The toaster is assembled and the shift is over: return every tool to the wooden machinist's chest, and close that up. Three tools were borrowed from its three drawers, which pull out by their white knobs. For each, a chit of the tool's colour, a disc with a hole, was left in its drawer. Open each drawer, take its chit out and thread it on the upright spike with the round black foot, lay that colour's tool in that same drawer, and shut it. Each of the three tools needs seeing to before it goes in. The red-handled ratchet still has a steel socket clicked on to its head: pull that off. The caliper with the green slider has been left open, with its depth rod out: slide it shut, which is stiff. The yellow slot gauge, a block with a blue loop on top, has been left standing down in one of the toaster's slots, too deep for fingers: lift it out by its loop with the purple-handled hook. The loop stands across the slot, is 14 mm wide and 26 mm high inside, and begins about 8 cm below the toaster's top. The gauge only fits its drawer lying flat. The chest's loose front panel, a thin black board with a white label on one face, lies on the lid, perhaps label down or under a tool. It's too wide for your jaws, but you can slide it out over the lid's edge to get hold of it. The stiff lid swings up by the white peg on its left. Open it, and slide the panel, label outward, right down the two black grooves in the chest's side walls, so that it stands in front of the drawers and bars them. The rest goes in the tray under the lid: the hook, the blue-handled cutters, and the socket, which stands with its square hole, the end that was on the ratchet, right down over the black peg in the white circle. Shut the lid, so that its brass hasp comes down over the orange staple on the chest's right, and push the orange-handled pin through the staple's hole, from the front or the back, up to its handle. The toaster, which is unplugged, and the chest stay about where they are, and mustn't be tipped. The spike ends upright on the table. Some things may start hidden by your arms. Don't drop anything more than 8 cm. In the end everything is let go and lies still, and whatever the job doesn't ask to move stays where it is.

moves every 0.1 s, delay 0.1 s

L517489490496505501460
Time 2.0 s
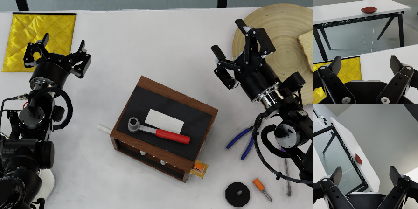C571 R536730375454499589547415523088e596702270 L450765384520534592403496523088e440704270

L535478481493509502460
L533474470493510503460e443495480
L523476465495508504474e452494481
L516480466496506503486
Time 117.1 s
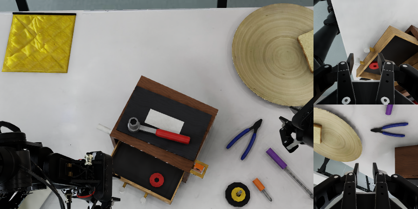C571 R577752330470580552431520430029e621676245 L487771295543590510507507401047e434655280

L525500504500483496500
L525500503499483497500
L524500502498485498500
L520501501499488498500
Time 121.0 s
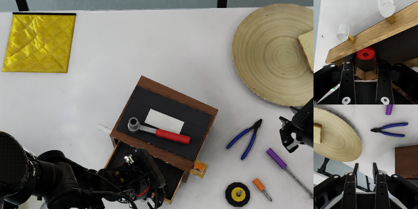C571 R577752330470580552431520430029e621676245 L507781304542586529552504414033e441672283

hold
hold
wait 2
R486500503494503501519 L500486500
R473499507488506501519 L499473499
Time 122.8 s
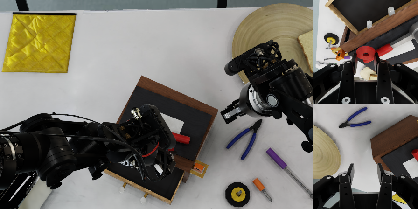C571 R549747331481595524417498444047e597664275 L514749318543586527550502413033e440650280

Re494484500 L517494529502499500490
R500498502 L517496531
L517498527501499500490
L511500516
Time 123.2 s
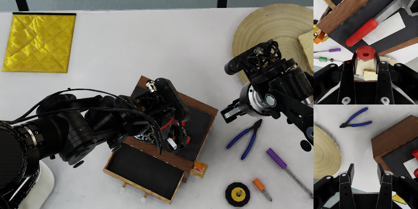C571 R549747331481595524417498444047e595661276 L519746329542586529551504414033e446651282

Re493484500 L507509507
Re491481500 L505515505e504519504
R501496502 L504517505e503520503
L503515504
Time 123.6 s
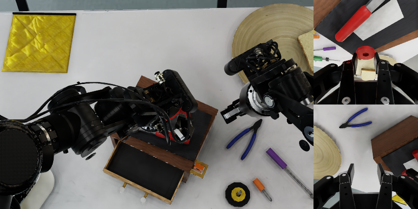C571 R549747331481595524417498444047e594657276 L522750334542585530551505414033e450657283

L502511502498500501490
Re491485500 L501509500
Re490483500 L501508500
R500498501 L501509499e496512501
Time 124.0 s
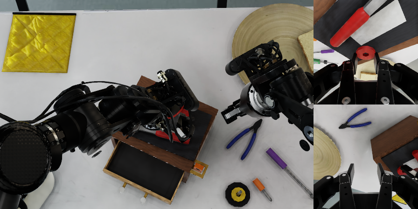C571 R549747331481595524417497445047e593655276 L522753335541586529551504414033e452660284

L501508500e495512501
L497510500
Re491488500 L498506501
Re492489500 L500503500
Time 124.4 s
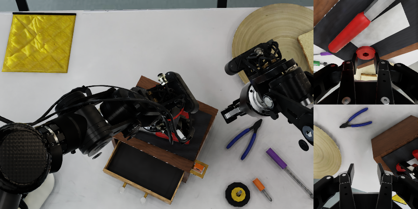C571 R549747331481595524417497444047e591654276 L523756335541586528551504414033e451664284

R500498502
hold
hold
hold
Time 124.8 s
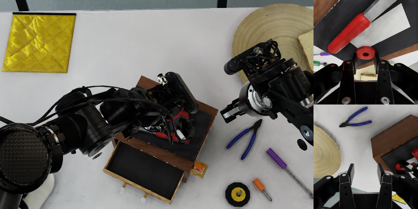C571 R549747331481595524417498444047e590652276 L523757335542586528551504414033e451664284

hold
hold
hold
hold
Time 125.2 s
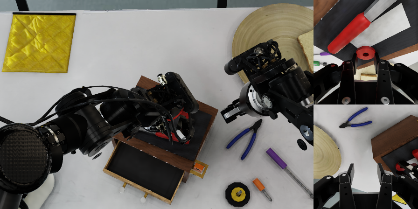C571 R549747331481595524417498444047e590651276 L523757335542586528551504414033e451664284

L500500500500500500514
L500500500500500500513
L500500500500500500511
hold
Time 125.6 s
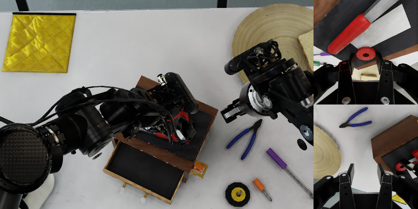C571 R549747331481595524417498444047e589651276 L523757334542586528551504414044e451664284

hold
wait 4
L495482497
L490464495
L492471500
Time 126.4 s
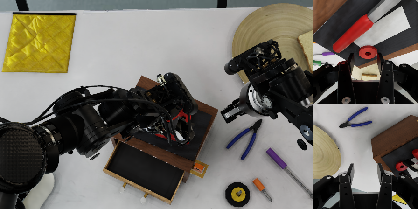C571 R549747331481595524417498444047e589651276 L521751332542587527551503414045e449661284

L496488503
hold
hold
hold
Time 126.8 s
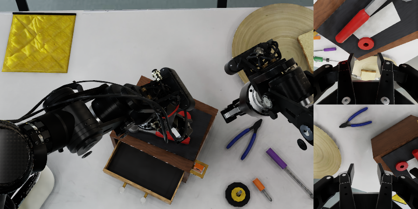C571 R549747331481595524417498444047e589651276 L520748333542586528551504414045e446657283

hold
L486499506502495500500
L472499513503491500500
L465500516503490500500
L476501510501493501500
R488503500e486493504 L476501508501493501500
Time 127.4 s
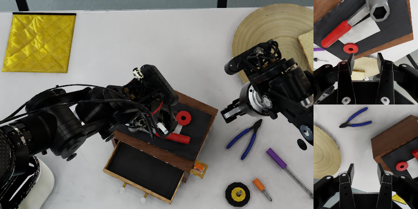C571 R549747331481595524417498444047e589651276 L510747338538585536560507420045e440656282

R475505500e476493509 L470499511503491500500
R469505500 L464499513504489500500
R481504500 L475500508502492500500
R480504499 L475501506501492501500
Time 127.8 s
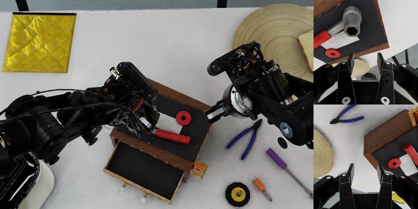C571 R540748331481595524417497445047e582650279 L498746342532584544569511428045e434654280

R475505499 L469500507503490501500
R469506498 L463500508503489501500
R480505498e481499505 L475500504501493500500
R479505498e480499504 L474500503502492501500
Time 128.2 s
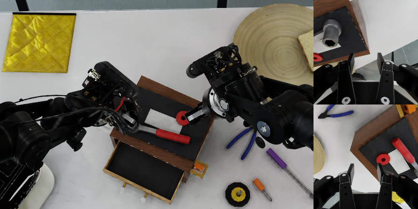C571 R530750330481595524417497445047e575650281 L486746345525582551577515438045e428654278

R475505499 L468501503503490501500
R469505497 L462501503503489501500
R479504497 L474501502502492501500
R492502499 L475501501502492501500
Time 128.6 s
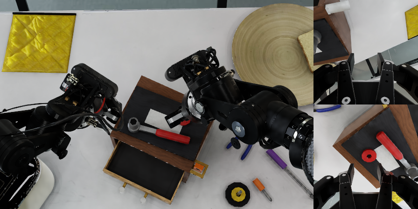C571 R521752329481595524417498445047e567651283 L474745346516580557584519450045e422653275

L469500500503490501500
L464501500503489501500
L475501500502492501500
L479501499501493501500
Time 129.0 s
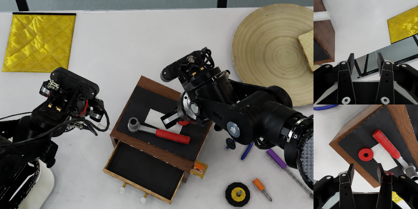C571 R520752330481595525417498444047e566651283 L461745347507578562590522462045e418653272

L481500499501494501500
L482501499502495501500
L486501499502496500500
L488501499500496500500
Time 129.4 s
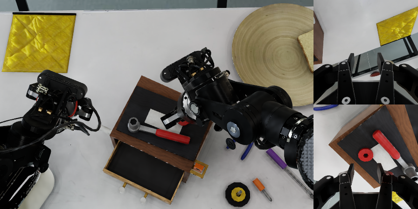C571 R520752329481595524417498444047e566651283 L454744347501576565592524470045e415652270

L489501499500497500500e503494500
L491501500501498501500e505493501
L498496502502499500500
L497498501501498500500
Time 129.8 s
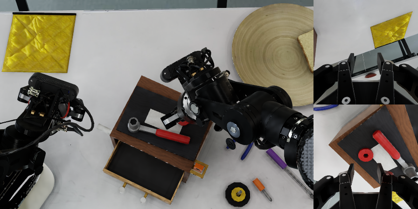C571 R520752329481595524417498444047e566651283 L450744346498576565593525474045e415651270

L493500500
L495500500501498500500
L497500500e504496501
Le504496502
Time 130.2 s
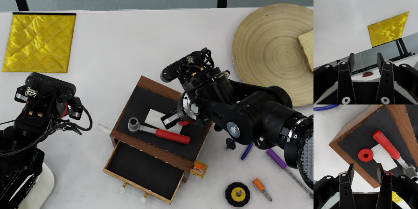C571 R520752329481595524417498444047e566651283 L447744346495575566594525478045e415651270

L504498501
L503499501
L502500500
hold
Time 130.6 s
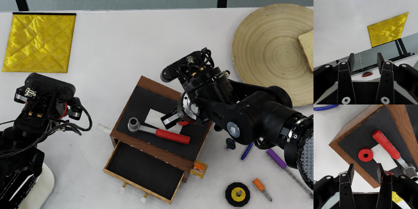C571 R520752329481595524417498444047e566652283 L447744346496575566594525478045e416650270

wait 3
R499508501
R499514501
R498515500
R499512500
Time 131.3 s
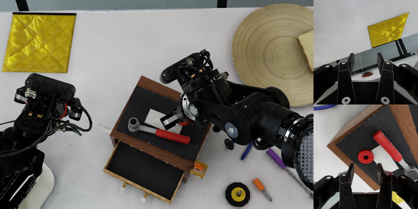C571 R519755330481595524417498444047e565653284 L447744346496575566594525478045e416650270

R499509501
R500507500
R499506500
R499507500
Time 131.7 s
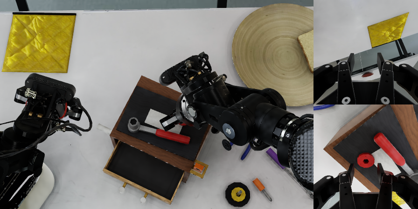C571 R519759330481595524417498444047e564656285 L447744346496575566594525478045e416650270

R499508501
R500507501
R500504500
hold
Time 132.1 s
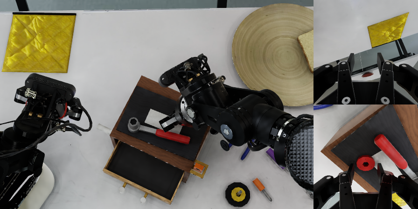C571 R519761330481595524417498444047e564658285 L447744346496575566594525478045e416650270

hold
hold
R500501500500500500460
R500501500500500500460
R500500500500500500466
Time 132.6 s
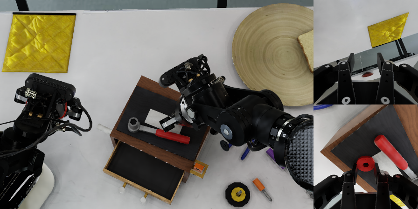C571 R519761330481595524417498444034e564658285 L447744346496575566594525478045e416650270

R500500500500500500467
R500500500500500500467
R500500500500500500467
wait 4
R500486500501499500490
R501472499501497500490
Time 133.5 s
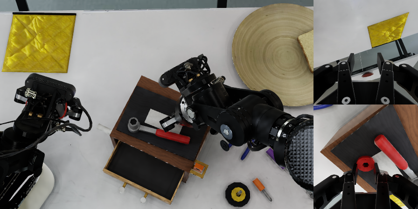C571 R519760330481595524417498444033e565656285 L447744346496575566594525478045e416650270

R507474496502491501490
R513484492503485501490
R522495484501484500490
R527500481500485499490
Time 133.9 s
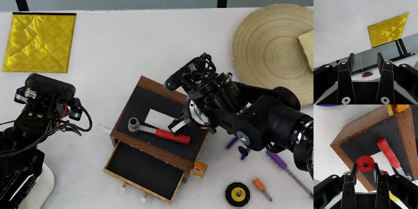C571 R523754327477595523428499431033e570651282 L447744346496575566594525478045e416650270

R528505479500486499490
R526508479500486500490
R518506484499491500490
R517510483499491500490
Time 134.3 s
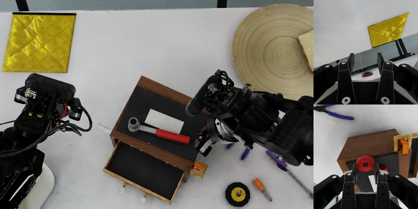C571 R534757319474595518445501417033e580650279 L447744346496575566594525478045e416650270

R519514480500487500490
R517513483499491499490
R514513483499491500490
R515517480499487500490
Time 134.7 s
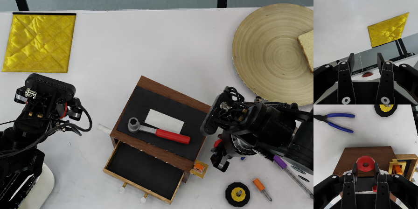C571 R541762313472595513462501408033e586651277 L447744346496575566594525478045e416650270

R514514483499491500490
R511514482499491500490
R512518478499486501490
R510514482499491500490
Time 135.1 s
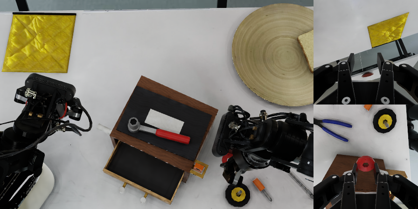C571 R546768306471595508477501403033e589653277 L447744346496575566594525478045e416650270

R509513484499493500490
R508513484499490501490
R509514482498491500490
R505508491500495500490
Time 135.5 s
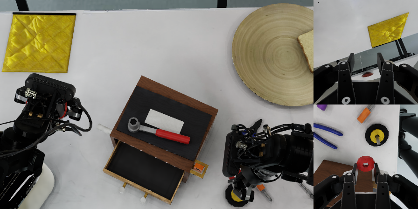C571 R550775299470595501492499400033e590655277 L447744346496575566594525478045e416650270

R503506492500496501490
R504506492500495501490
R505507491499495500490
R504506493499496500490
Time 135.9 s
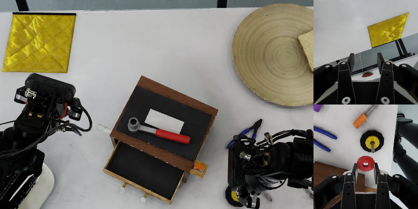C571 R552777296469595499499499400033e591657277 L447744346496575566594525478045e416650270

R503505494500497500490
R502504495500497500490
R502504494500497500490
R502504495500497500490
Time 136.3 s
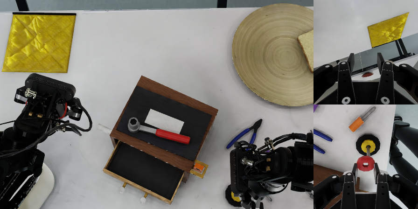C571 R553779293470595497504498400033e591658277 L447744346496575566594525478045e416650270

R501503496
R500501498
R500500500
hold
